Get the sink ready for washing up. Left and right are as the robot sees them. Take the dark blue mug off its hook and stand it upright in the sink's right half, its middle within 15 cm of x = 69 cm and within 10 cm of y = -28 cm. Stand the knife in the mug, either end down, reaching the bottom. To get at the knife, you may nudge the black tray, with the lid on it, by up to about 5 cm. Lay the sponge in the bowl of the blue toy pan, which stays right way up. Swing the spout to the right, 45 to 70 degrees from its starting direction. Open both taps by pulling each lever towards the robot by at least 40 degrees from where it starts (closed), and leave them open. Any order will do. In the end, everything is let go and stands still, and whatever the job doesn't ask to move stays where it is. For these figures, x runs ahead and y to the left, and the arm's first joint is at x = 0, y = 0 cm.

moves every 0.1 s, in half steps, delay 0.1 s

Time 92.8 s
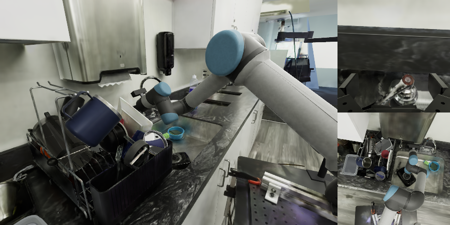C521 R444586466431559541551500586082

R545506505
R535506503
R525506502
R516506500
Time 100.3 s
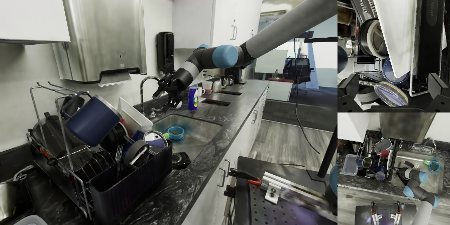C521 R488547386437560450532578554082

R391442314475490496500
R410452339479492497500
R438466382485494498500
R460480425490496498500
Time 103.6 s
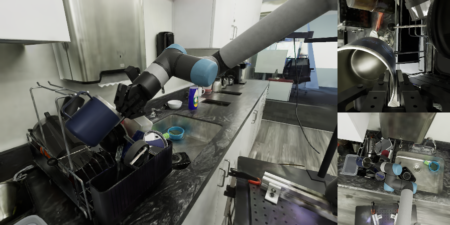C521 R463545349440555442532583546007

R501502499499500499494
R501502499499500499494
hold
hold
hold
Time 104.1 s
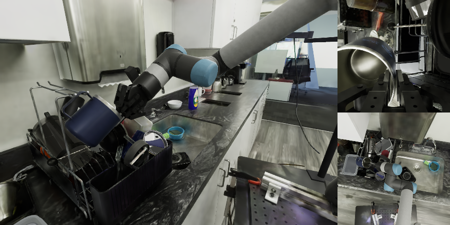C521 R463546349441555442532583546007

hold
R507492505507500493494
R511482509515500487494
R514480509518500484494
R518472514521500479494
R519466515523500477494
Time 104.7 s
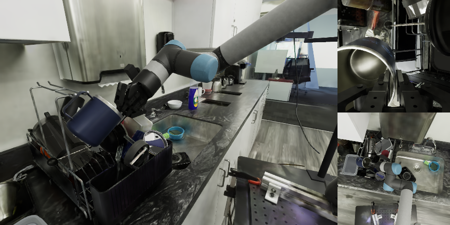C521 R464545349443560444535580549007

R518466514521500481494
R518460514522500480494
R519456515524500479494
R516458512522500483494
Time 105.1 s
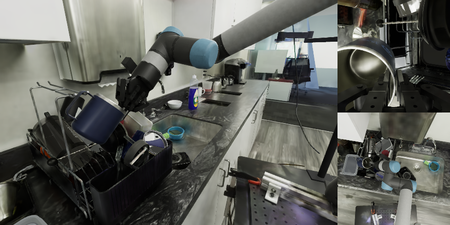C521 R466542351449570449543571555007

R519458510522500483494
R524458506522500483494
R523464501516500488494
R521470497512500492494
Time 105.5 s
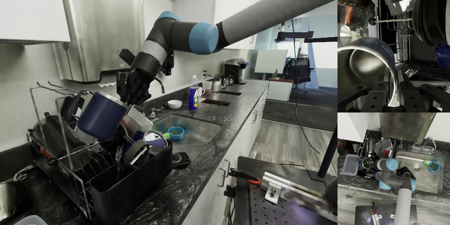C521 R469539352456578456549562561007

R519476494507500496494
R517480493
R515484492
R513486491
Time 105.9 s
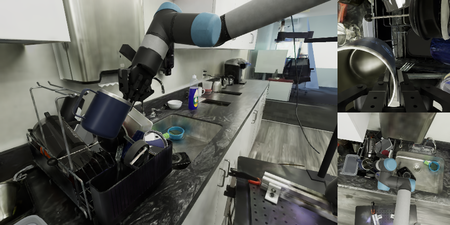C521 R471537352458581458550559563007

R512488492
R509488492
R509488492
R507490493
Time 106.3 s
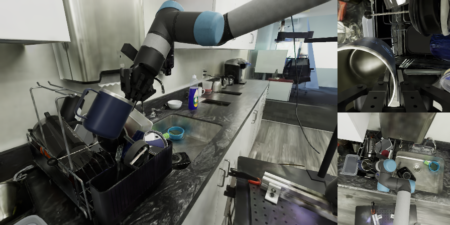C521 R473537351458581459551558564007

R507490493
R509490495
R507490496
R507488496
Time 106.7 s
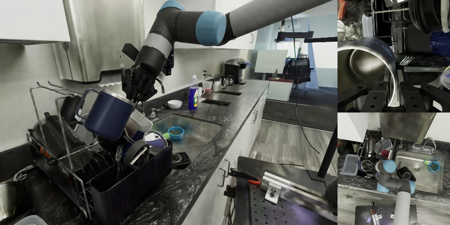C521 R474537350459581459551558563007

R507488496
R507490496
R507490496
R506490495
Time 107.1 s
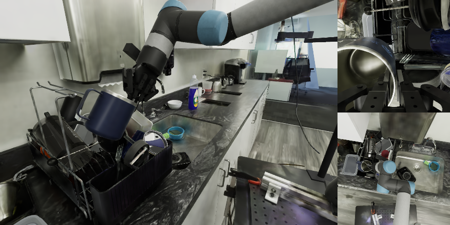C521 R475537349459581459551558563007

R504490496
R504490496
R503488497
R503488497
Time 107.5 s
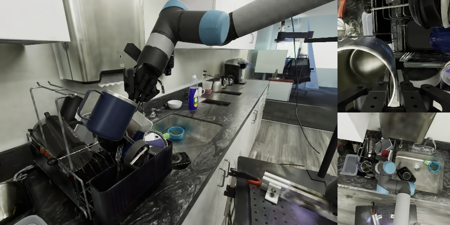C521 R476537349459581459551558563007

R501488499
R500490500
R500490500
R500490500
R500490500
R500492500
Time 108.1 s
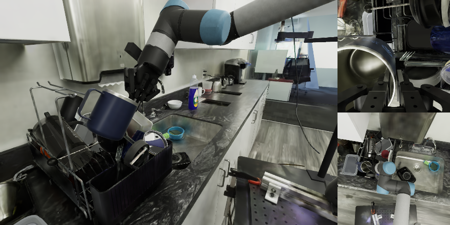C521 R476536348458581459550558564007

R500494500
hold
hold
hold
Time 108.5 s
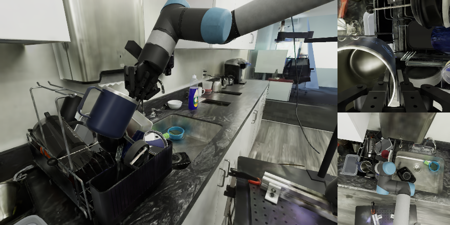C521 R476535348458581459550558564007

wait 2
R514500533503500497494
R553492605509502492494
R615480692516504485494
R608480679515504487494
R660470719518506481494
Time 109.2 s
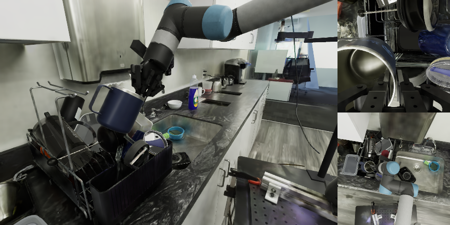C521 R481535358460583462552555565007

R628476662514504485494
R656470669514502482494
R645472639511502485494
R613478603508500488494
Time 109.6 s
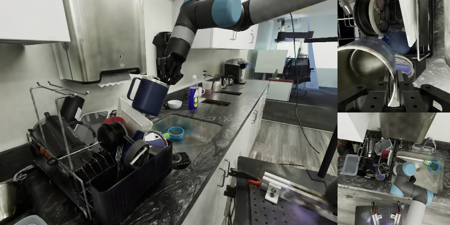C521 R498532380465588468556547568007

R578484567503500492494
R544492538
R523496520
R512498511
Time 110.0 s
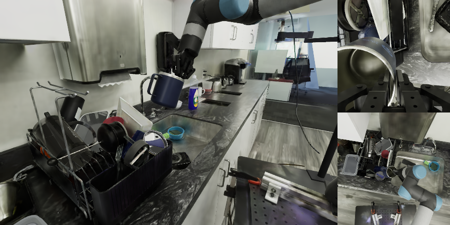C521 R508530390468590470558544569007

R505498506
R504498504
hold
hold
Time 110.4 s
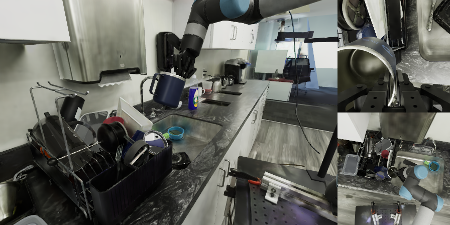C521 R510529391469590470558543569007

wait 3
R496510514503502500494
R494536556507502496494
R493578621512502492494
R495632697518504487494
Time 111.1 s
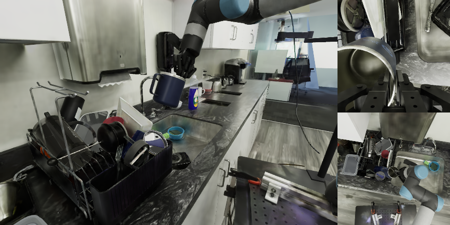C521 R509530393469591471559542569007

R498620676515504487494
R508664726519504483494
R510630673515504487494
R528678721518504481494
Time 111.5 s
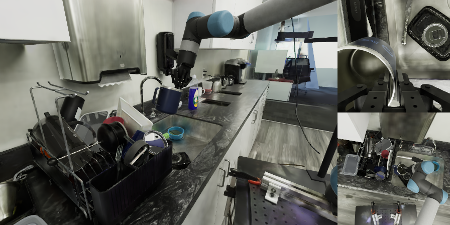C521 R509545415473594478562534571007

R524644671514502485494
R547696718518504478494
R540656668515502484494
R566708706518504478494
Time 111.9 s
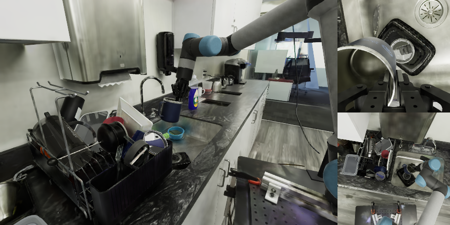C521 R512563439480597485565525572007

R554664658512504484494
R581710685515504478494
R566664637512504484494
R587698655514504480494
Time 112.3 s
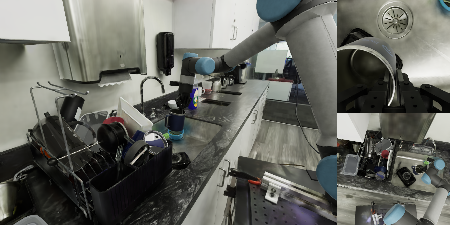C521 R519584460487599492568515572007

R568652613509502484494
R584674621511504482494
R587672610509504484494
R578652591508504485494
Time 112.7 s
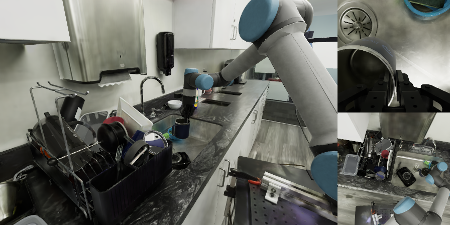C521 R528604476494600497569506572007

R559614563505502488494
R537574539502500493494
R520544520
R511526509
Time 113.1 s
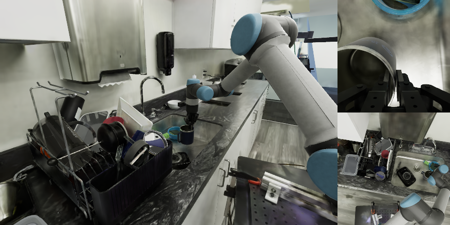C521 R535618485499600500570500571007

R505516503
R503512500
R501510499
R501506499
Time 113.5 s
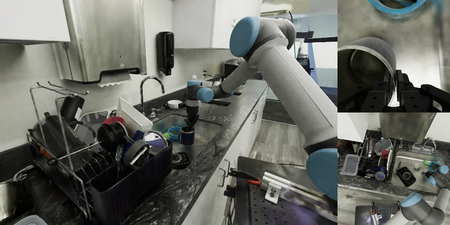C521 R536620486500600500570500571007

hold
hold
hold
hold
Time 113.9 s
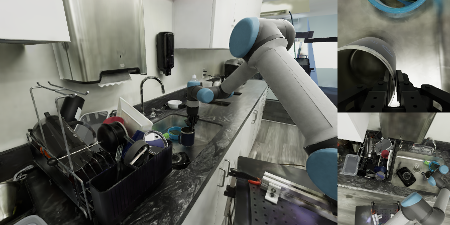C521 R536621486500600500570500571007

R500510500
R500522500
R500526500
R499526499
R500522497
R500518497
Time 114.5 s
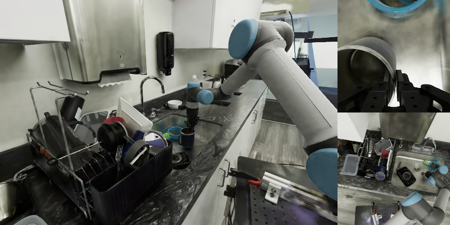C521 R536623486500600500570500571007

R500516497
R500512497
R500510497
R500508497500502500520
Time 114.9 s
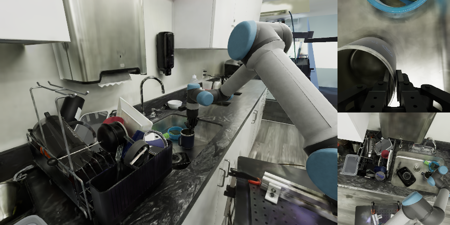C521 R536625486500600500570500571007

R500506497500502500520
R500504497500500500520
R500502497500500500520
R500500497500500500514
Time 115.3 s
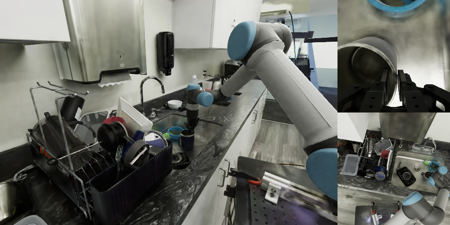C521 R536625486500600500570500571019

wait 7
R499486501
R499474501
R499462501
R499454501
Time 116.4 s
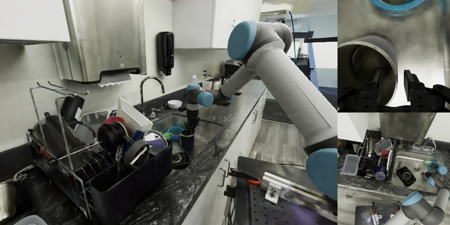C521 R537625486500600500570500571026

R500448503
R500446503
R498444504
R498444504
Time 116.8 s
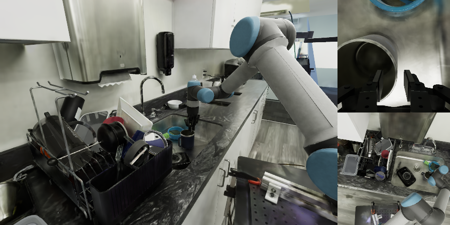C521 R537620485500600500570500571026

R498456504
R498468504
R500480503
R500488503
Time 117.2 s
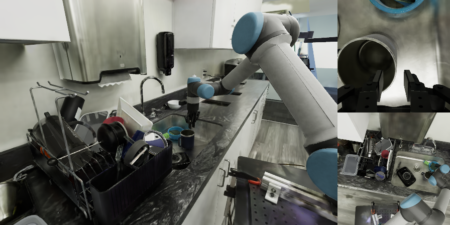C521 R537615486500600500570500571026

R500492503
R499496501
hold
hold
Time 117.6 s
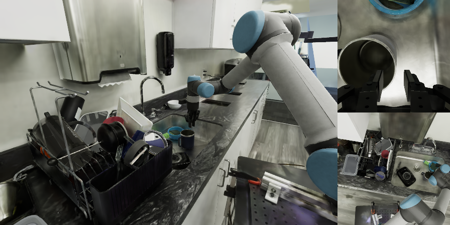C521 R537613486500600500570500571026

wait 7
R469508474499500501500
R389520408491502505500
R293534312485504510500
R307532321485504510500
R349526354487504506500
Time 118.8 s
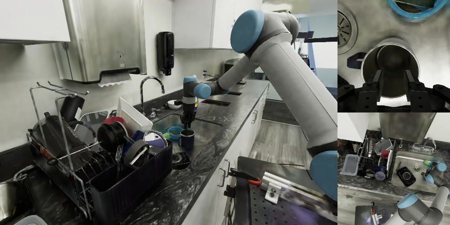C521 R525614477497600498571503571026

R314532288481504509500
R360526330484504506500
R315534247477504507500
R358528295481504503500
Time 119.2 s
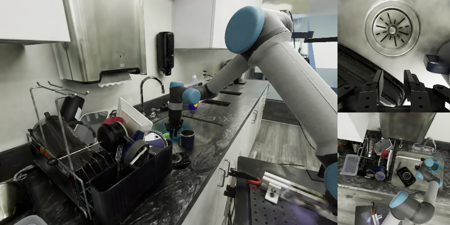C521 R504617456494599492572510569026

R347530256479504503500
R391524314484504500500
R410522329484504500500
R442516383489502499500
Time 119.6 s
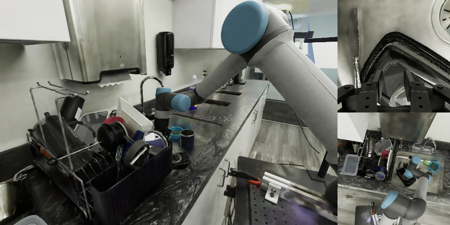C521 R486620430492598485573516567026

R466512423492502499500
R481510455
R493508474
R498508486
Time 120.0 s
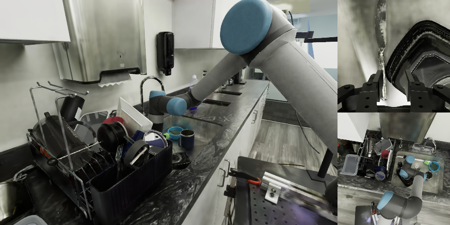C521 R481621420491598482573519566026

R501506492
R502506493
R502504496
hold
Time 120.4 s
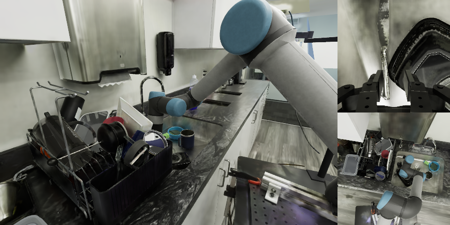C521 R480621418491598481573519565026

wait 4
R477520513
R433560530500496503500
R413582537
R422572532
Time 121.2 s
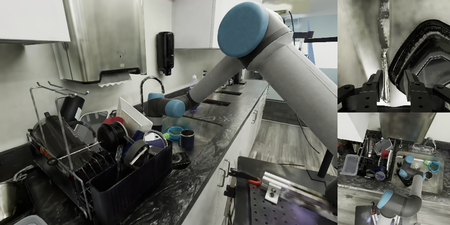C521 R478624419492598480573519565026

R443552524
R467530514
R483514507
R491504502
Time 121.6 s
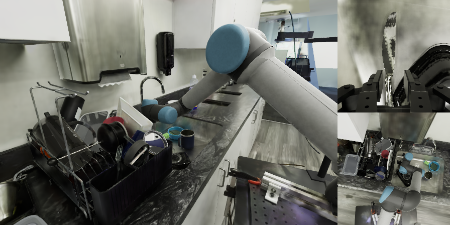C521 R470632422491598480572520566026

hold
R503494497
R506492498
R506494498
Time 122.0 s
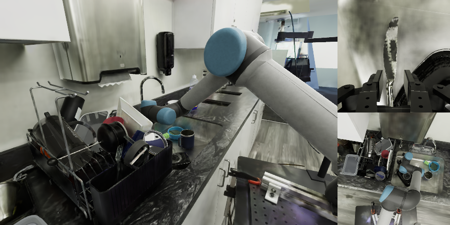C521 R469633423491598480572520566026

R504492499
R503492500
R501494501
R500496503
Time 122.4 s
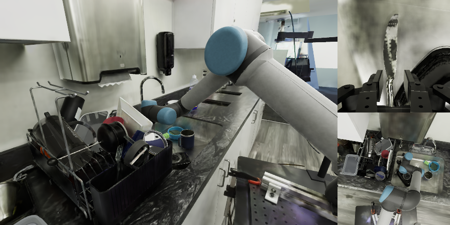C521 R470633422491598480572520566026

R500498503
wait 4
R497512503
R493522501
R489532499499500501500
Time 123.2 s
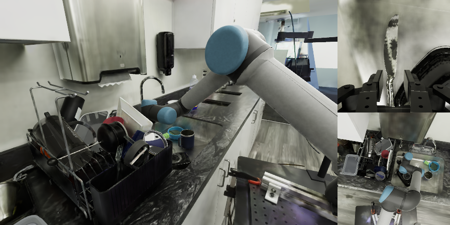C521 R469632422491598480572520566026

R486542499
R485546498
R485550495
R488546492
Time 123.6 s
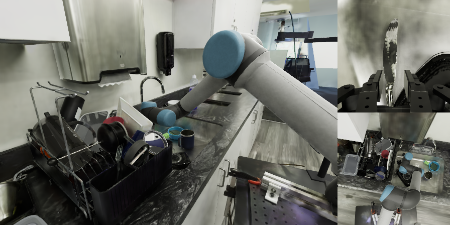C521 R468636423490598480572521566026

R491542490
R494538487
R497532484
R504526478
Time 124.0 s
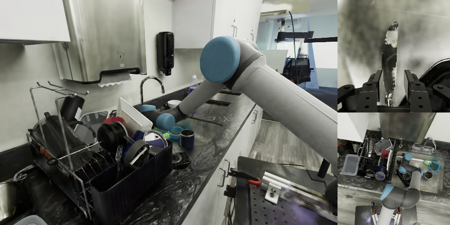C521 R467640423490597480572521566026

R512520471
R519518467
R523514463
R523508463
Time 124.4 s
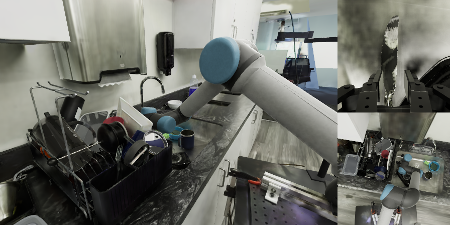C521 R468642421490597480572521566026

R523506463
R523504463
R523504463
R525502462
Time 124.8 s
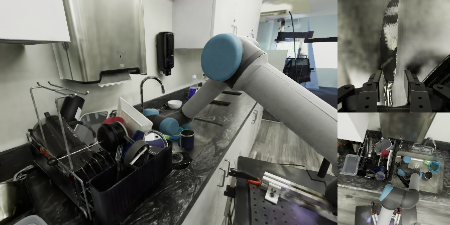C521 R472643417490597480572521566026

R525502462
R519502467
R513502475
R505504482497498500494
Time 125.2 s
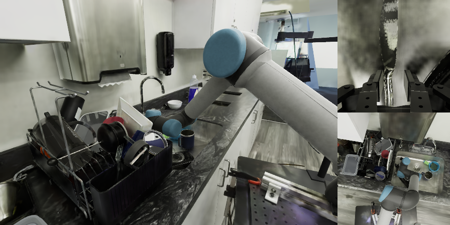C521 R474643414490597480572521566026

R504506486497498500494
R502506490497498500488
R502508493499500499488
R500508494499500499477
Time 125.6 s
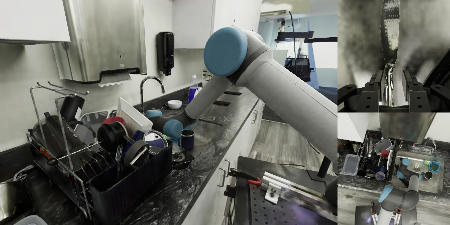C521 R475643413490597480572521566022

R500506494499500499480
R499506496499500499483
R500506497500500500486
R500506497500500500489
